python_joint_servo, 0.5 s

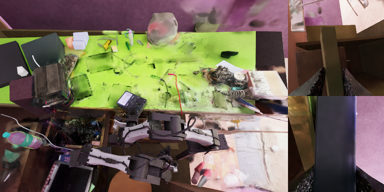R joints 83 141 90 -53 80 14, 216 68 36, 97 -17 -16, 16 -3 99, 50. L joints -108 163 64 59 -63 53, 15 -121 -158, 74 -60 -31, -24 20 -95, 28. Camera -111 24 839, 46 -3 -89, -10 -99 -2
right.servo_j([1.446, 2.455, 1.579, -0.922, 1.394, 0.240])
right.gripper.move(0.050)
left.servo_j([-1.892, 2.847, 1.111, 1.027, -1.105, 0.921])
left.gripper.move(0.028)

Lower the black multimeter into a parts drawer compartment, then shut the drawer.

right.servo_j([1.440, 2.456, 1.574, -0.893, 1.363, 0.216])
right.gripper.move(0.008)
left.servo_j([-1.892, 2.854, 1.111, 1.032, -1.113, 0.919])
left.gripper.move(0.000)
